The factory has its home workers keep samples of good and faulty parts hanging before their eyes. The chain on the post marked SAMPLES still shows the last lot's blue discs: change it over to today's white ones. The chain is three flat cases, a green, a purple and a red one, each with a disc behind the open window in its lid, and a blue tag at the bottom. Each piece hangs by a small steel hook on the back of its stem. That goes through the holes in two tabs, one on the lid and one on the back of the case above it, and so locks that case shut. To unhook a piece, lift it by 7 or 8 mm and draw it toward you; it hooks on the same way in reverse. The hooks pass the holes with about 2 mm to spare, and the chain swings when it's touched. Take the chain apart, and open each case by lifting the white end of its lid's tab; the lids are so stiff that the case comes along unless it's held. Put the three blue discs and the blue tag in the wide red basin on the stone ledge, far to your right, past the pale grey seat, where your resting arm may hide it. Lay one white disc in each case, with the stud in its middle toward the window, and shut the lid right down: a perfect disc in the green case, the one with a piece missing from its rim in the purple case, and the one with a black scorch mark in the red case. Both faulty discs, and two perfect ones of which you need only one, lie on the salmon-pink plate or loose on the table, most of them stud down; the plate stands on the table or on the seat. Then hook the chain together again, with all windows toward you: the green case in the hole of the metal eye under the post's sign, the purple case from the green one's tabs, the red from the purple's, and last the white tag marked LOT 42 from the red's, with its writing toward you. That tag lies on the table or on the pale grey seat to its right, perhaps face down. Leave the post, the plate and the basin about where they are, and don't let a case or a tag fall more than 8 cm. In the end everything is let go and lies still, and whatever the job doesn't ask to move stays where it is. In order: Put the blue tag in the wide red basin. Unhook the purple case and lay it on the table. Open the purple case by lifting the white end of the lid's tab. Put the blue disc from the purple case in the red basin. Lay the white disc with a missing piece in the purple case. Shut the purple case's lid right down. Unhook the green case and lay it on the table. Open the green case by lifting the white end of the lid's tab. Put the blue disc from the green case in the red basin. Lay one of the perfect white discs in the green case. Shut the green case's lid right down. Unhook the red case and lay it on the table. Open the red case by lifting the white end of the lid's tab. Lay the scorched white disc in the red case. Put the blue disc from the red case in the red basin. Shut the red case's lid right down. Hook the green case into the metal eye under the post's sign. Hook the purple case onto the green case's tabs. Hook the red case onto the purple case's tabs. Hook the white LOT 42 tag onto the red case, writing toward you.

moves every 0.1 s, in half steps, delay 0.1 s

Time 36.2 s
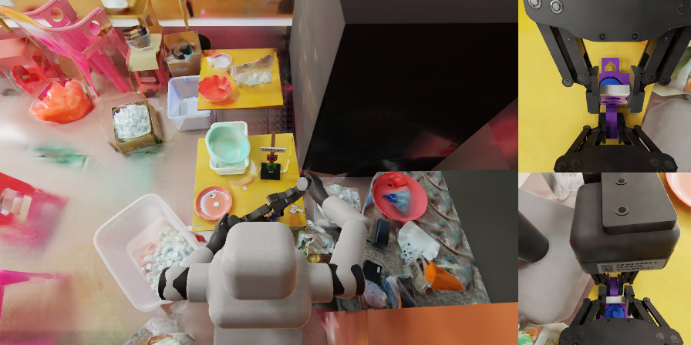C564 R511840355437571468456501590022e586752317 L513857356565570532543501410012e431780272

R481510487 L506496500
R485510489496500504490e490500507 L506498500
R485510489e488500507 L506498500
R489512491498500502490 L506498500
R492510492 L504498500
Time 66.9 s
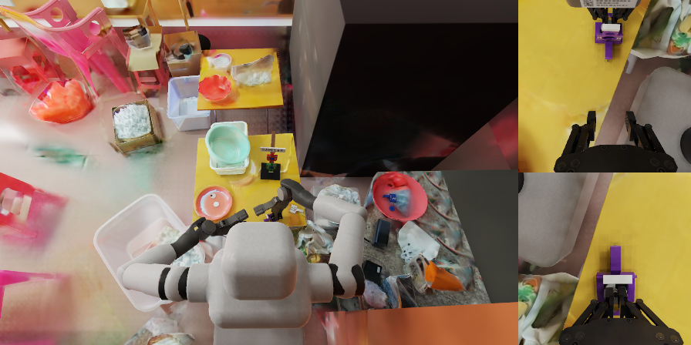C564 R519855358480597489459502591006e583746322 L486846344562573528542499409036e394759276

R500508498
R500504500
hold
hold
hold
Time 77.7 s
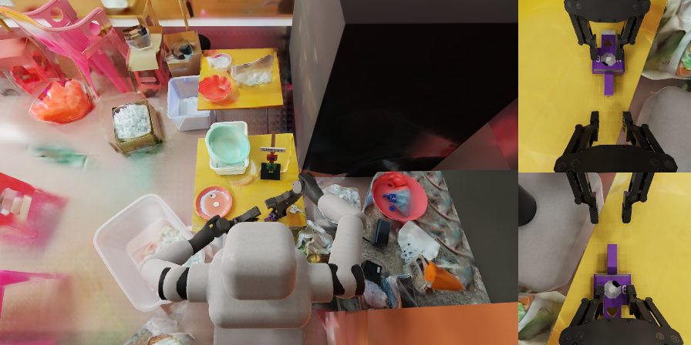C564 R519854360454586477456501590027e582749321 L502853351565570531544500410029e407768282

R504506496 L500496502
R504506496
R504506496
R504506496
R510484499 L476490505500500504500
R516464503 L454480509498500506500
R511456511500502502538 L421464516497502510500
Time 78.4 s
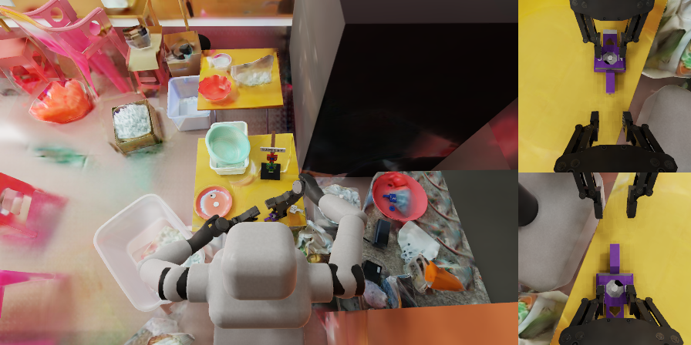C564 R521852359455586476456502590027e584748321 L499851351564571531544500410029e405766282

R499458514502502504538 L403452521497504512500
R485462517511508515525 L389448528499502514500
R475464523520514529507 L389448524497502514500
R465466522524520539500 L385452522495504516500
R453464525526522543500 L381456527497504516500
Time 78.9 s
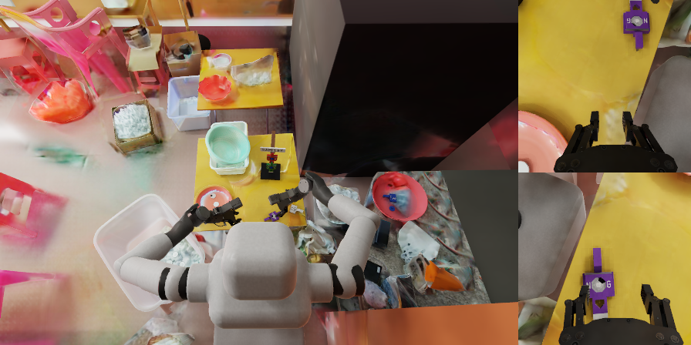C564 R517842365438578493467482593063e594746316 L470839356555580524540500409029e390753281

R451462525529524544500 L379462529497500514500e465456488
R453460527529524544500e521536449 L379468527495496514500e473462487
R461462524524526543500 L375480525495494514500
R466460528524528543500 L371486525495496514500
R479464525520532541500 L383488525495496512500
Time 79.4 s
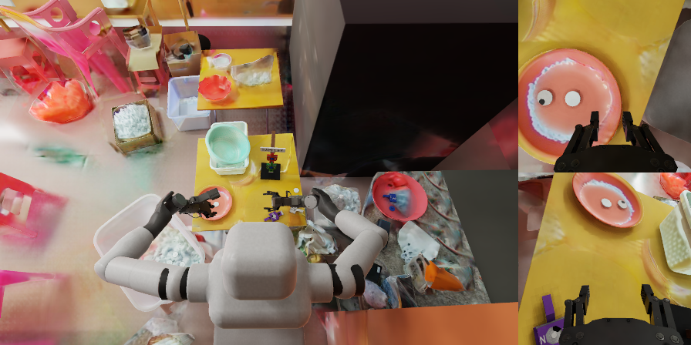C564 R506832373416548524498453588063e600753305 L443832360546586521541500409029e383742280

R487468523514538541500 L393488524495496512500
R489468521512540541500 L417492519497496510500
R489464521512538541500 L435494516498498508500
R495464522512538539500 L462498506
R501466524512540539500 L476498505
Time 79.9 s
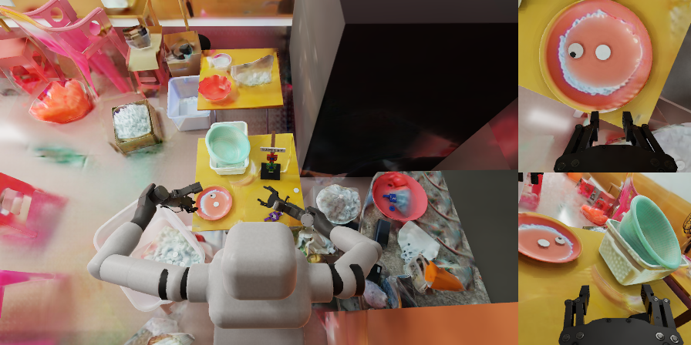C564 R502821380421506561550450571063e594764295 L421830365538591519543501410029e381737281

R507472520508542540500e448550457 L488500501
R513476517506544538500e443548455 L492500500
R521478515502548534500
R523480513500548532500
R525480509500548534500
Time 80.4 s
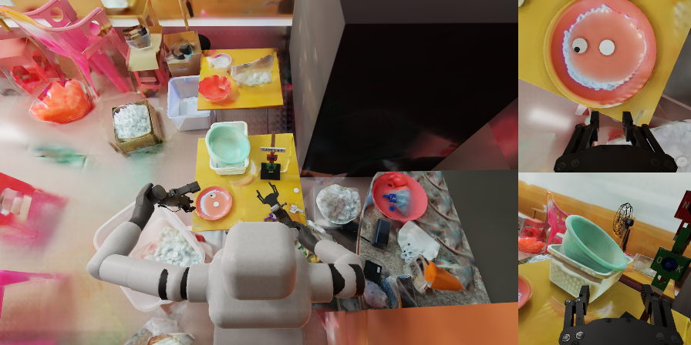C564 R505814384451482585585467542063e582774287 L420830365538591519543500410029e381737281

R527480511500548534500
R527484511498546532500
R527484511500544530500
R521488509499534522500
R513494509499526518500
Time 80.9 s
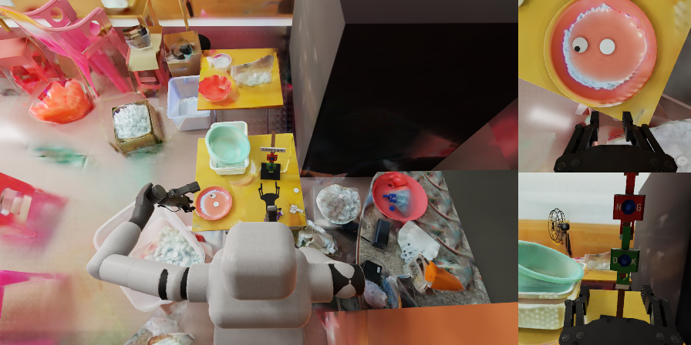C564 R512809387495474596600495504063e565779282 L420830365538591518543501410029e381737281

R513492521501514510500e466502500
R508486534e486498507
R516488535
R508488534
R505492522
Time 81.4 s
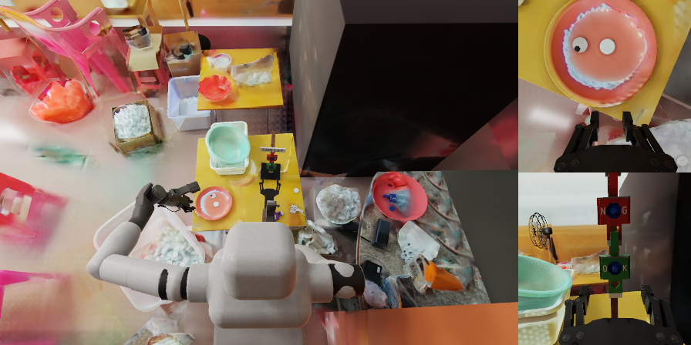C564 R514807393505474596600501495063e559779283 L420830365538591518543501410029e381737281

R503496510
hold
R502498504
R502496504
R502496504
R502496504
R502498504
R502498504
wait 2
R503492524
R504488542498500498500
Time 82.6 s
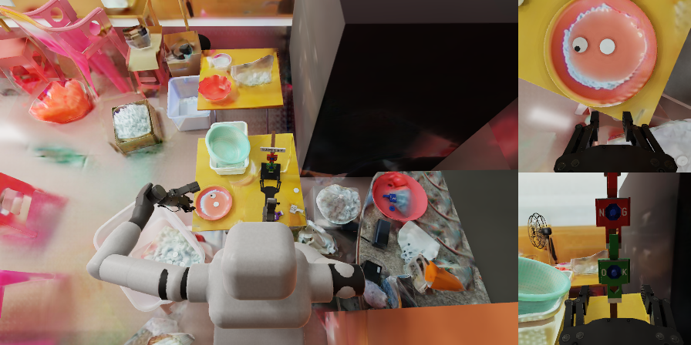C564 R514807395505474596600501495063e558779285 L420830365538591518543501410029e381737281

R502484544
R502488532
R501492526
R501496518
R501496514
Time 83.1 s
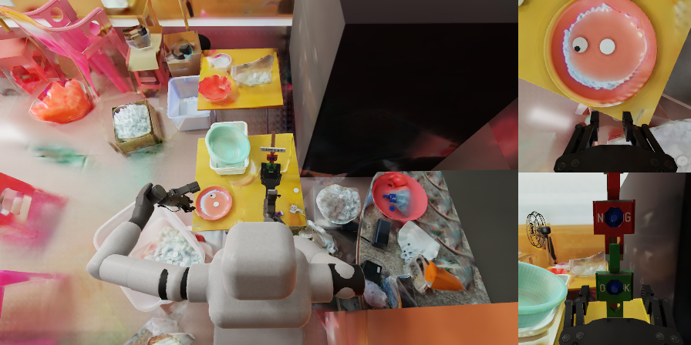C564 R515804404505475597600500495063e557777290 L420830365538591518543501410029e381737281

R501496514e505494518
R501494514e505492520
R497494512
R498498506
R498500500
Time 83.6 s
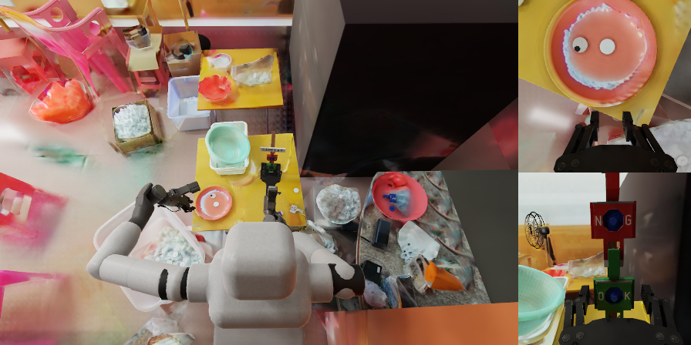C564 R516803407505475597600500494063e557776293 L420830365538591518543501410029e381737281

R498500498500498500477
R498500498500498500477
R498500498500500500485
R498502498500500500493
R498502498500500500493
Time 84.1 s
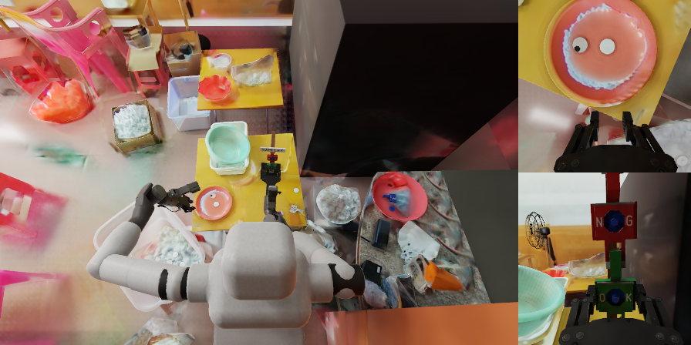C564 R515803407505475597600500495048e558776293 L420830365538591518543501410029e381737281

R498502498500498500493
R498494498
R500488500
R498490498
R498498498
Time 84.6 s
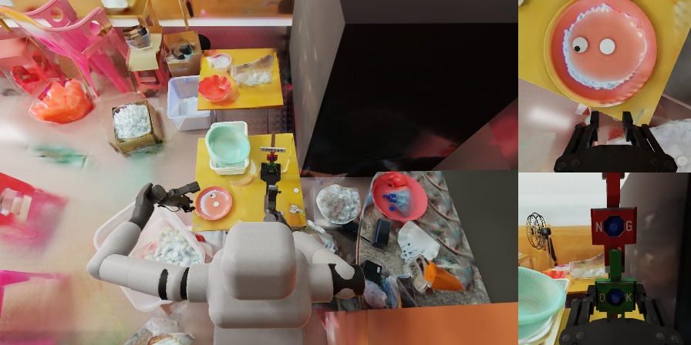C564 R515801407504474597600500496048e559776293 L420830365538591518543501410029e381737281

hold
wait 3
R500500494
R497500488
R497498484
R497498484
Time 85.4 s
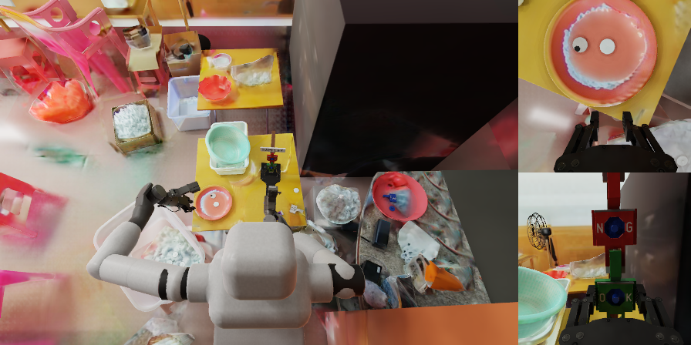C564 R515801405504475597600500496048e559776292 L420830365538591518543501410029e381737281

R499498486
R499498488
R499500490
R500500492
R500502492
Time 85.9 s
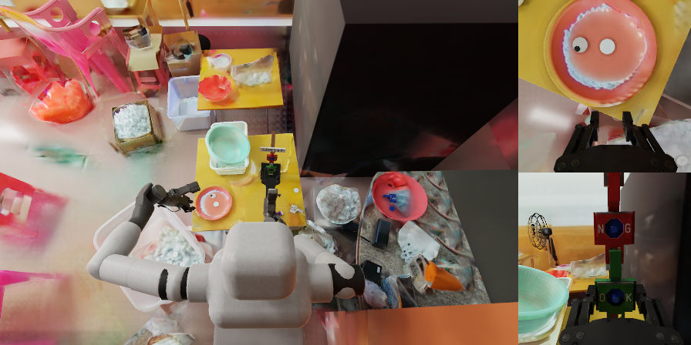C564 R515801402504475597600500496048e561777290 L420830365538591518543501410029e381737281

R500502494e506498506
R500500492e508498506
R498494494
R498494496
hold
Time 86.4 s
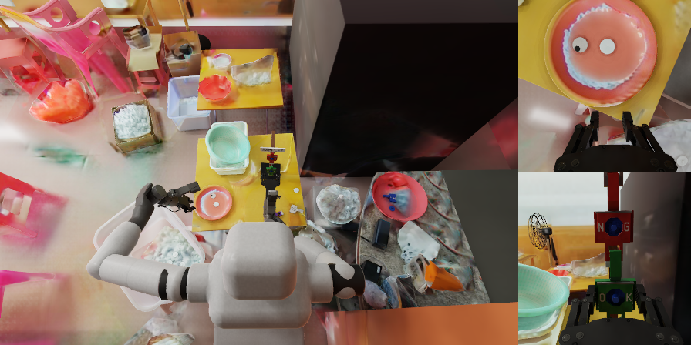C564 R515801401504475597600500496048e562777290 L420830365538591518543501410029e381737281

hold
hold
R499500478
R496500458
R489508455496496496490
R486512461491490490490
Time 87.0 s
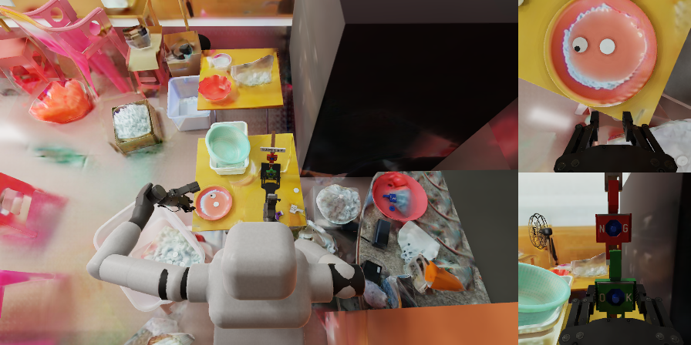C564 R514801395504475597600499496048e566778287 L420830365538591518543501410029e381737281

R478526463485476479490
R470538464478466469490
R470542462476464465490e577486472
R466538462476464467490e569482478
R472538464474466467490
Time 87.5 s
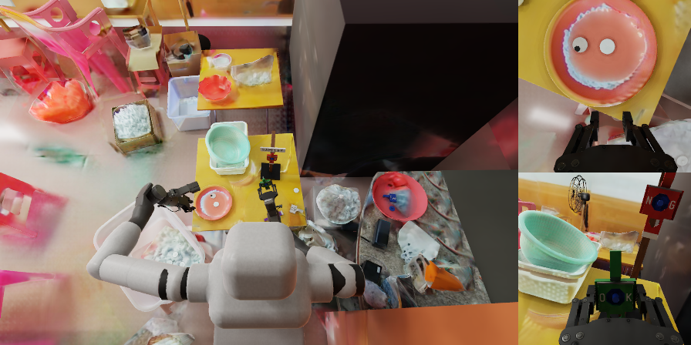C564 R507811386475495597594476523048e581776281 L420830365538591518543501410029e381737281

R472536467474464467504
R468532468470466468490
R470532470468470468493
R466528468466470470493
R468530470466468470493
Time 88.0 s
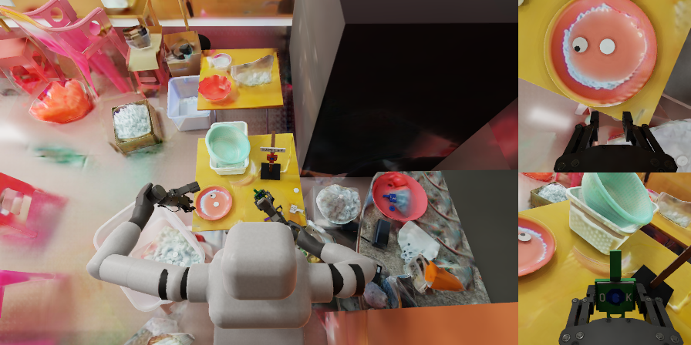C564 R499825375451539578569462562048e594769285 L420830365538591518543501410029e381737281

R468528472466470470490
R472530473466472468490e487488549
R468528474462476470490e467494554
R469526476460484470490
R471528478460486468490
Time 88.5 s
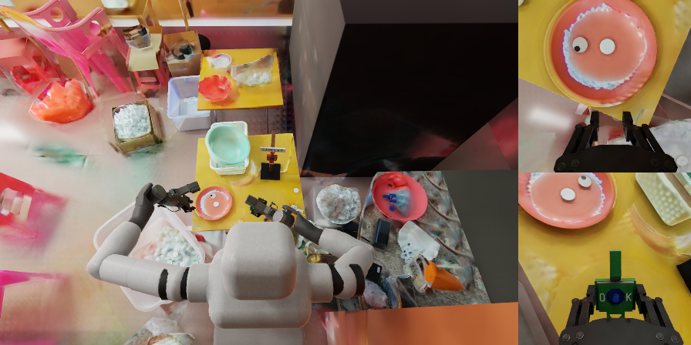C564 R492835366454577544541474587048e589765298 L420830365538591518543501410029e381737281

R468532474458484468490
R475532481460486470504
R479530487464486470490
R485536491475490477493
R490538497487494487493
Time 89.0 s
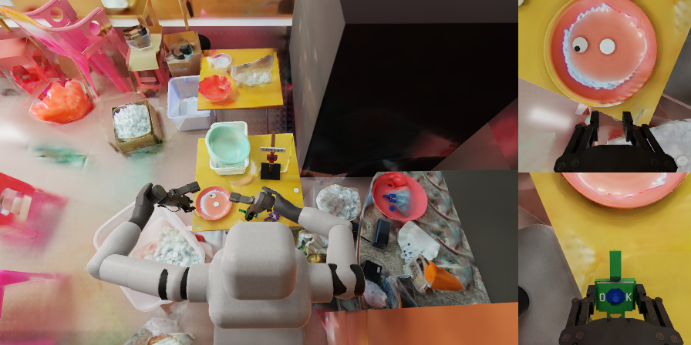C564 R486843359471595511526497596048e573760314 L420830365538591518543501410029e381737281

R500550496494498494493
R500554502
R502546500
R502532496
R498518498
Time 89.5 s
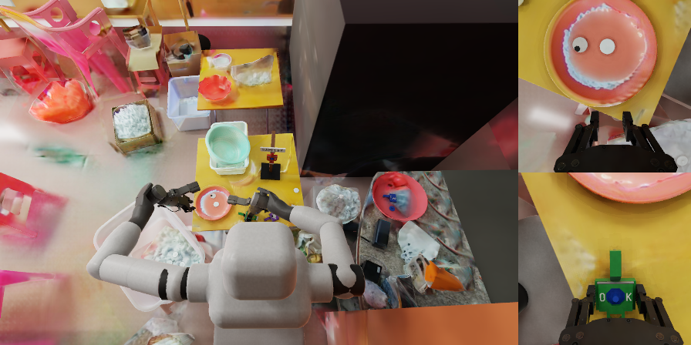C564 R485855358474596506524500597048e565760316 L420830365538591518543501410029e381737281

R500514500
R498506500
hold
hold
hold
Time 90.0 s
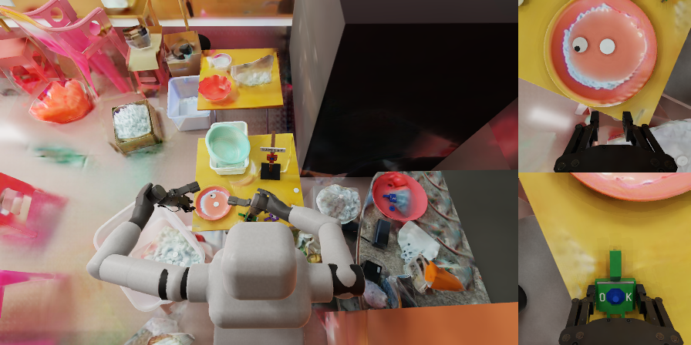C564 R486857358475597506525500597048e564761316 L420830365538591518543501410029e381737281

R498500500500500500514
R500500500500500500513
R500500500500500500510
hold
hold
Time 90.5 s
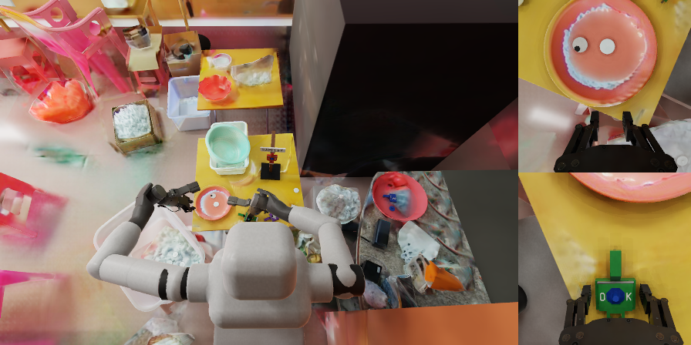C564 R485857358475596506525500597060e564760316 L420830365538591518543501410029e381738281

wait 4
R500484500 L522508501500508496500
R500468500 L546516499500518492500
R500464504 L578528500501530484500
R502468506 L596534501501536480500
R508478502500500502500 L606538500501540478500
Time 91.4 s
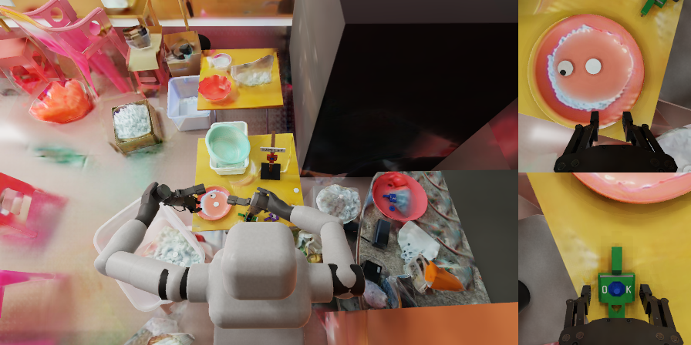C564 R486852357475597506524500597060e568760316 L434835365549586510524498403029e387743287

R512484501502500506500 L610538502503544476500
R526490497503502512500 L606538502501542478500
R537494490503502516500 L602536502501538478500
R549496485503500518500 L584530503501532482500
R551496485505500520500 L568526502501526486500
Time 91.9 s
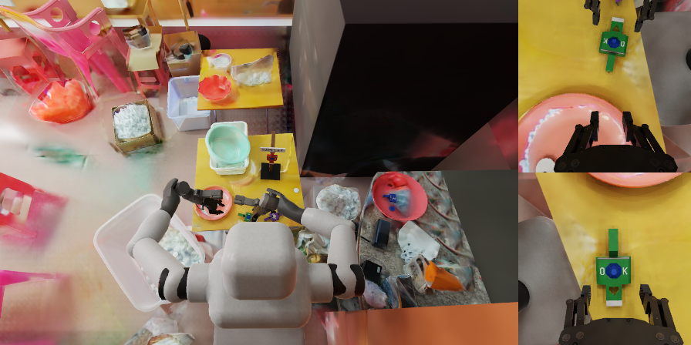C564 R493849356465593509524500597060e579760313 L460844364566574490486498401029e403754302

R539496490503502516500 L548520503501518490500
R526498491501502510500 L534516500500514494500
R508494498 L526520499500508498500
L528524498
R498496502 L522524495
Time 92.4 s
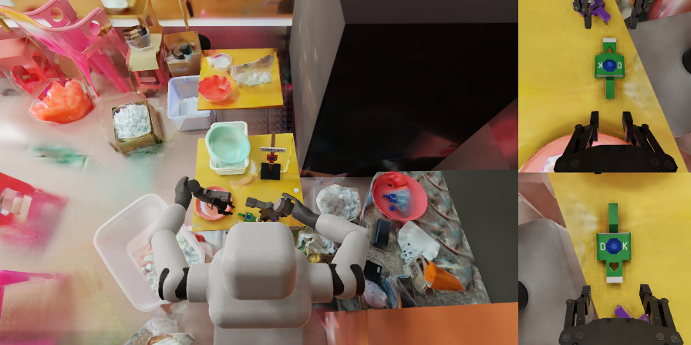C564 R500849354458590511525500597060e589759307 L468848364568571483476500403029e416757309

R498498502 L518522495e521498513
L510514495e511496511
L502506496
hold
hold
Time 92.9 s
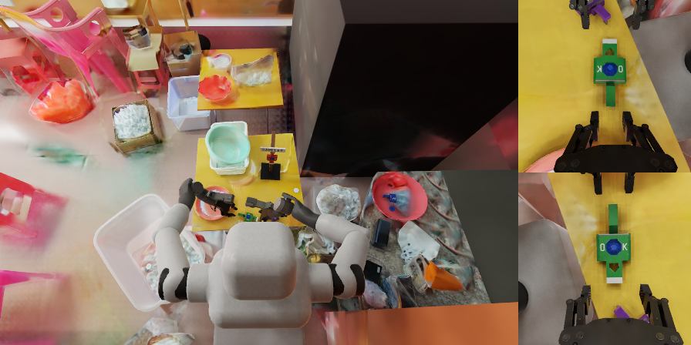C564 R499849354458590511525500597060e589759307 L471852363568571483475500403029e419758311

hold
R494512500 L514510497
R488522503 L524518493500500498500
R490522501 L526518491
R496522498 L520514491
R498520498 L516510493
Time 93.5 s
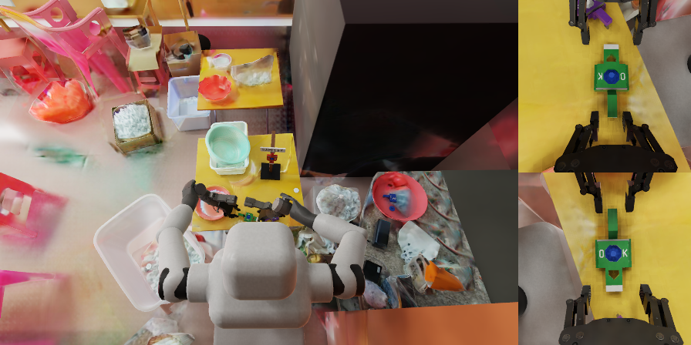C564 R497852355457590511525500597060e586761308 L475854363569571483476501403029e423759312

R500518496 L516510493498502498500e516502505
R500510498 L512506495e514500507
R500510498 L508504498
R500512498 L508504498
R502514498 L512506497
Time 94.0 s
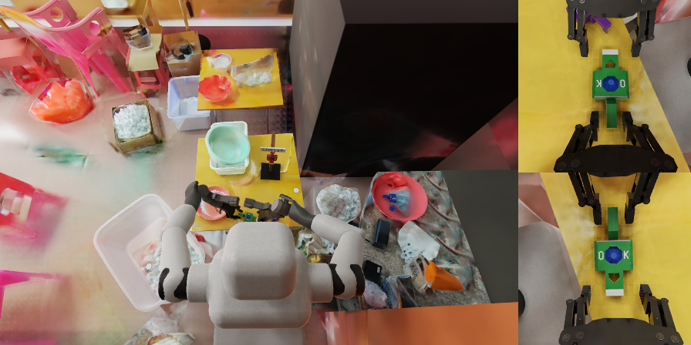C564 R497855355457590511525501597060e585761308 L477856362569570482475500403029e425759313

R502514498 L514506495
R502508498 L508504496e496500498
R502504496 L502502496e492498498
L500500498500500500471
L500500502502500500471
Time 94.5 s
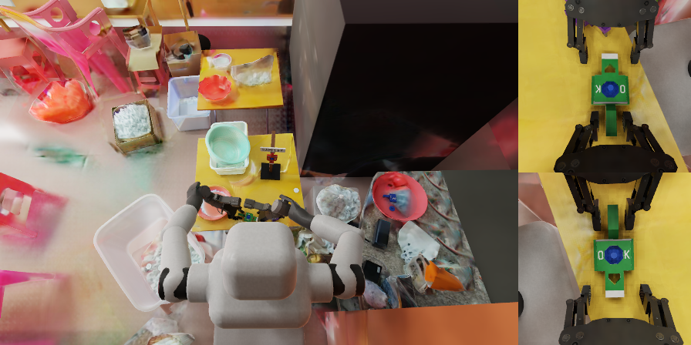C564 R497856355457590511525501597060e584762308 L479857361569570482475500403023e426759313

L500500502500500500483
L500500498500500500489
L500500498500500500489
L500500498500500500489
R500500500500498500460 L502502498
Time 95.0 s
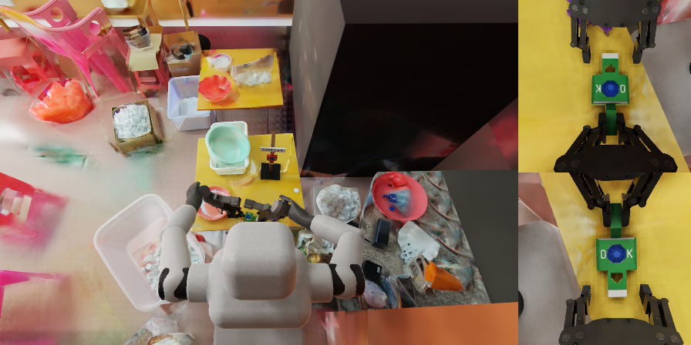C564 R497856355457590511525500597060e584762308 L479856362569570483475500403012e425759313

R500500500500498500460 L500504498
R500500502500500500466 L500504498
R500500504500500500484
R498498500500500500492
R498498500500500500492
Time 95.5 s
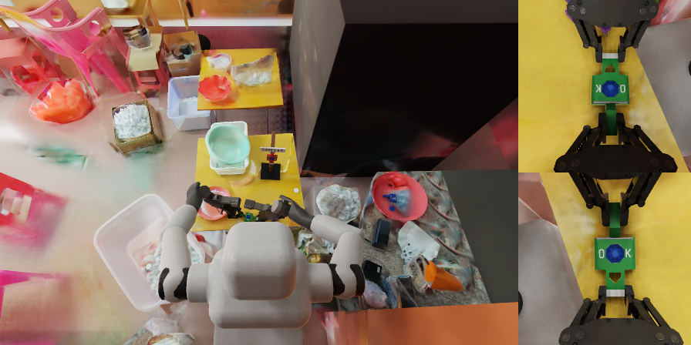C564 R497857355458590511525500597022e585762307 L479857361570570482475500403012e426759313

R496480500500500506492
R496462500503500512490
R486452501503500516490 L496504500
R476450503503498516490 L494504500
R468452506503498516490 L494504500
R462452506503498516490 L494504500
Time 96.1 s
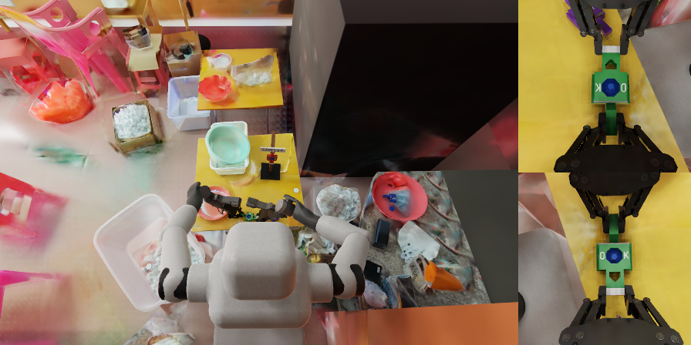C564 R497849356450586513525500597022e589761306 L480856361570569482475501403012e426759313

R454456507503498516490 L496504498
R450460509503500518490
R446464509505500518490
R443468511505498518490 L504500498
R437472512505498518490 L506500496
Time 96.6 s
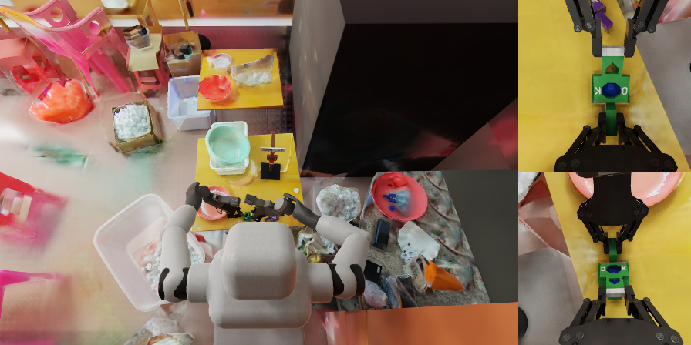C564 R488842358441579515525500597022e588761305 L478857362569570483476500403012e425759313

R440482509503500518490e470520496 L510500495
R448494507503500516490e469520492 L510500493
R458500506501500512490 L510500493
R468504504500500508490 L510500495
R482504501 L510500495
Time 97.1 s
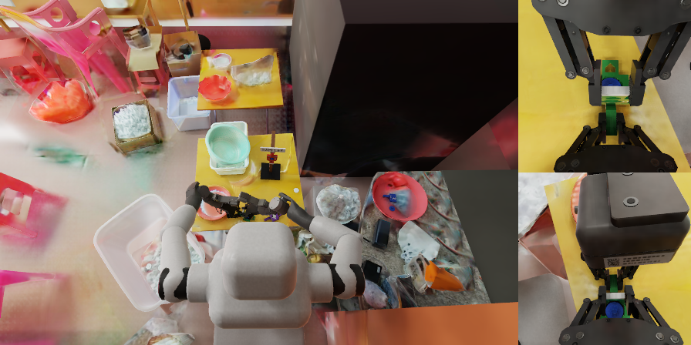C564 R477840361432572518525500597022e583764305 L478857362569570483476500403012e425759313

R486506499500500504490 L510500495
R486508499500500506490 L510500495e500494506
R486508499 L510500495e500494508
R486510499498500504490 L508502494
R486510499 L508500496
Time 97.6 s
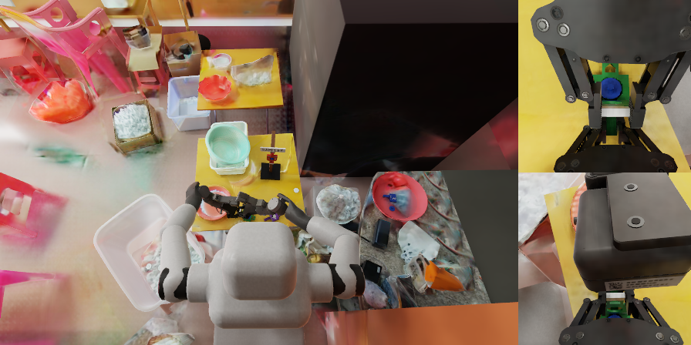C564 R474841361430569518525499597022e581765305 L478857362569570483476500403012e425758314

R488510499500500504490 L508500496
R492508498 L508500496
R496506496 L508500496
R498504496 L508500496
R498504496 L508500496
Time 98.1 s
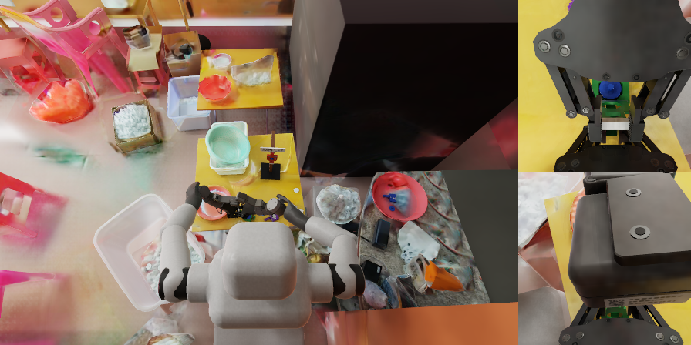C564 R472842362428567519525499597022e579766305 L478857362569570483476500403012e425758314

R498504496 L508500496
R498504496 L508500496
R500504496 L508500496
R500504496 L508500496
R500504496 L508500496
R500504496 L508500496
R500504496 L508500496
R500504496 L508500496500502500519
R500504496 L508500496500502500519
R500504496 L506500496500502500515
R500504496
R500504496
R500504498
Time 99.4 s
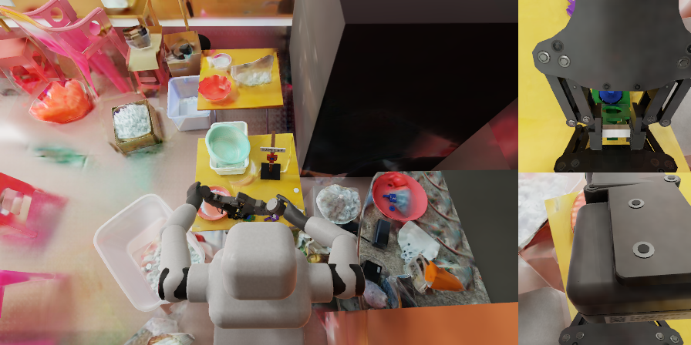C564 R472842362428567519525500597022e578766305 L479857362569570483475500403029e424758313

R500504498
R502504498 L486486501
R502504498 L472472506
R502504498498500498518 L457466514500494508508
R502504498498500498518 L455464523501490514508
R518498495500500500513 L447468525500482528505
R532490492 L446474529500474542500
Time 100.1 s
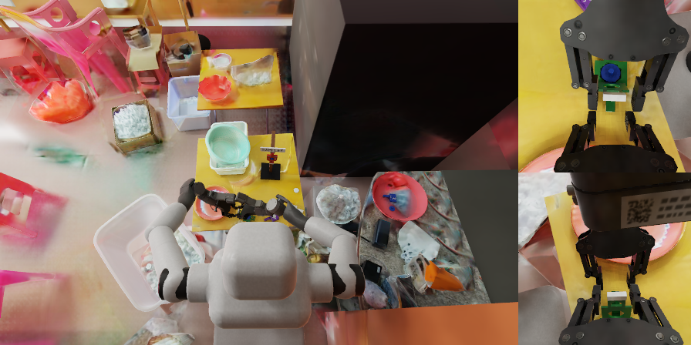C564 R473843361429568518525500597037e579766305 L470851364563577486482497402036e413753312

R542496492497500490500 L446474529500474544500
R536498494495500478500 L450472529500476544500
R530496496492498466500 L448474531500474544500
R528500498492498456500 L450474531500474544500
R524498499492498456500 L452478529500476540500
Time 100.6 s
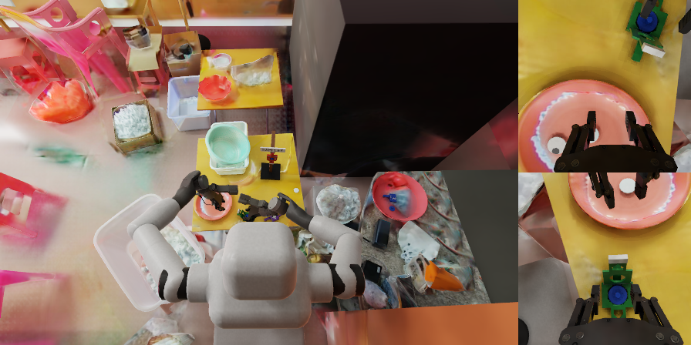C564 R484845358445582513525501597038e582763307 L453846371527596497510494401036e403744311

R520498497492498460500 L460478528502480536500
R518500501494498466500 L473486520502484528500
R516502503494498472500 L485492513501490518500
R510500505497498482500 L494498508501496510500
R506498506499500490500 L496500506500496506500
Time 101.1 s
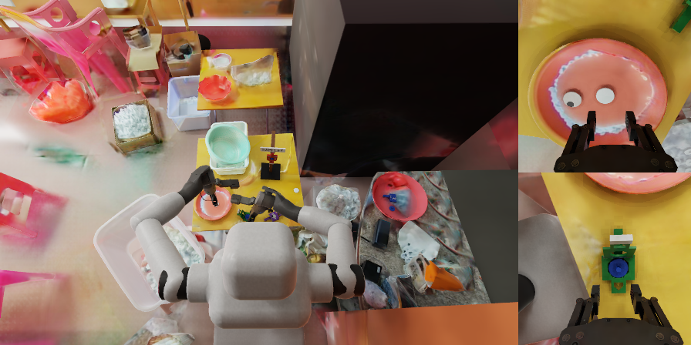C564 R489846356473596506524501597038e573759315 L445843376502600500526499404036e405741316

R502498504 L498506504
R498496504 L496510504
R498496506 L498520502
R498496506 L500526500
R498496506 L502516498
